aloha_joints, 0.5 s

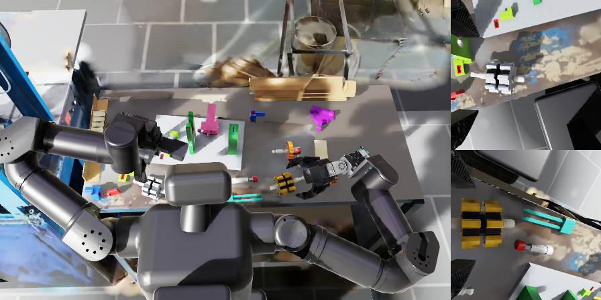R joints 63 -64 -55 -124 -11 -20 67, 283 -305 64, 18 58 -79, 88 26 39, 90. L joints -123 51 -91 -153 34 83 -79, 282 165 183, 6 7 -100, -95 31 -3, 91. Camera -323 -65 1276, 52 -1 -85, -2 -100 0
[-2.147, 0.891, -1.590, -2.676, 0.593, 1.443, -1.386, 0.88, 1.094, -1.113, -0.966, -2.164, -0.200, -0.348, 1.170, 0.87]

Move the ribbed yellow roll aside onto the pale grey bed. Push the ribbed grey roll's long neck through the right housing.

[-2.086, 0.687, -1.705, -2.665, 0.896, 1.561, -0.939, 0.89, 1.096, -1.133, -0.938, -2.167, -0.183, -0.339, 1.138, 0.88]
